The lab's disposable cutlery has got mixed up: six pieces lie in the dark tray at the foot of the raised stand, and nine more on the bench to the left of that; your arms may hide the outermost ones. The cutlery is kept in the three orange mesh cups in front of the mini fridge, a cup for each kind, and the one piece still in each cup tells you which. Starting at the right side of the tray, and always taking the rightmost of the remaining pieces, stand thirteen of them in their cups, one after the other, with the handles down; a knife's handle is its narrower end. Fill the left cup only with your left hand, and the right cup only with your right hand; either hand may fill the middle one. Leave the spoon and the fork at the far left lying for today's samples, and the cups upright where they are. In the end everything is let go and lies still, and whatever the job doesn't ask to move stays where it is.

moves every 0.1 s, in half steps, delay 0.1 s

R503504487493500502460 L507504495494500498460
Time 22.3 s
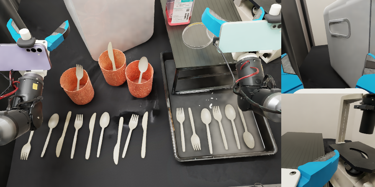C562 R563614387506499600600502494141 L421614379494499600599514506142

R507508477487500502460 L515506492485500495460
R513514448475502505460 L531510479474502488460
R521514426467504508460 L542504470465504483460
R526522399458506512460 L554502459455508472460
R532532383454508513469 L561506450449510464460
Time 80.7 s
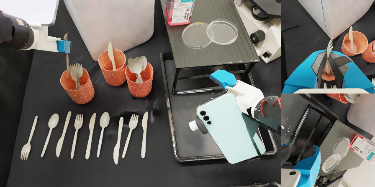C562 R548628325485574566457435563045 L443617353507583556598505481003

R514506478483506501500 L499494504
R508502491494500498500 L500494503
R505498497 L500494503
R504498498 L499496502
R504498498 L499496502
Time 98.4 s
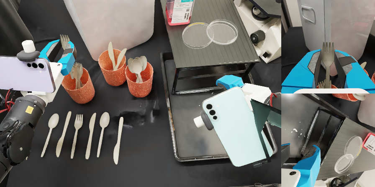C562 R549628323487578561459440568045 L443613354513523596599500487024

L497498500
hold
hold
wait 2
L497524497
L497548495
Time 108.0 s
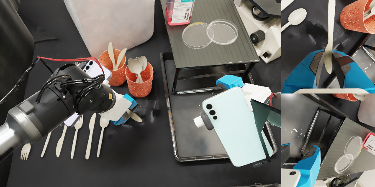C562 R549628323487578561459440568045 L485644320523592533550460576014

L487400607510392427500
L481402605507396421500
L478402605508398417500
L474400604507404412500
L471400604506406407500
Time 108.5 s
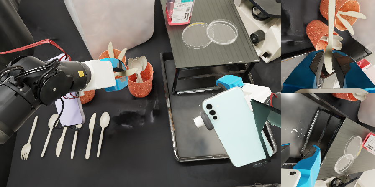C562 R549628323487578561459440568045 L480624345531572562455454576014

L468402605507412403500
L468402602506416397500
L468426596509428400500
L468450589510436403500
L479498558508460436500
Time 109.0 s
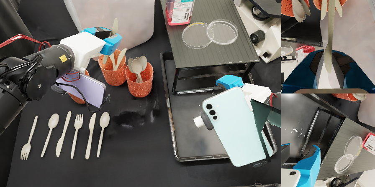C562 R549628323487578561459440568045 L474611363531550581408495538014

L492532530504480464500
L498532511503496490500
L500516506
L502498504
L502492504
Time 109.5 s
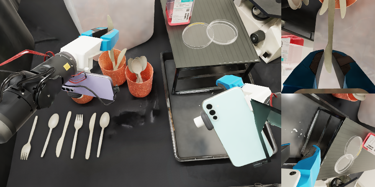C562 R549628323487578561459440568045 L473616367530545584405508530014

L500494503
L500496503
hold
hold
hold
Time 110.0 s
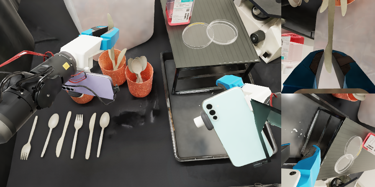C562 R549628323487578561459440568045 L473615367530544585405508530014

hold
hold
L501516498
L501532496
L504530495
L508522497
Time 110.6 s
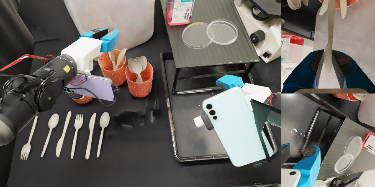C562 R549628323487578561459440568045 L473619367530544585405508530014

L507510498
L506504500501502498500
L504508498
L501512498500500500500
L493520499497498503500
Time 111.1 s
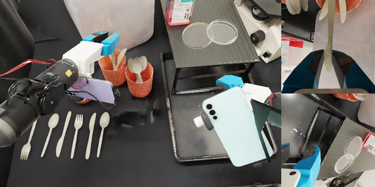C562 R549628323487578561459440568045 L472620367530543585405509529014

L484528500498496506500
L487522500499496504500
L492516501
L502508501
L506506502503500500500
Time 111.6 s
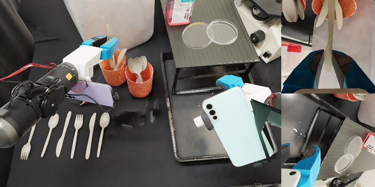C562 R549628323487578561459440568045 L471624366529545585404508529014

L508526497
L508548494
L506576490
L508592488
L506580490
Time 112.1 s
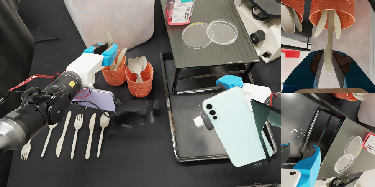C562 R549628323487578561459440568045 L470635365527545585404508527014

L509560492
L512526495501504498516
L511506496501504498516
L511496496501504498509
L508496497
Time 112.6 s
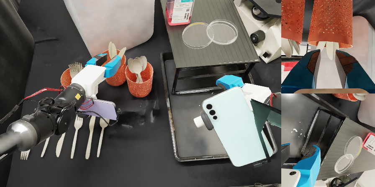C562 R549628323487578561459440568045 L470643364528544585404508527029

R479508500493492499500 L501486480
R456516502487484497500 L495476466
R414534502475466492500 L481454433
R381546500468452485500 L468438409497500500500
R355556500467444480500 L431450396483488498500
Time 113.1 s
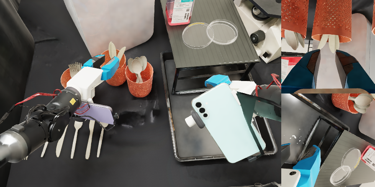C562 R538633324481585549446449568045 L468635356529543585404509528029

R341560498468440475500 L398468394469478497500
R337562497477440472500 L370492396458466493500
R338562498485440471500 L362502400453458491500
R340562499494442471500 L359500400454450489500
R343562499501444472500 L360500398455446488500
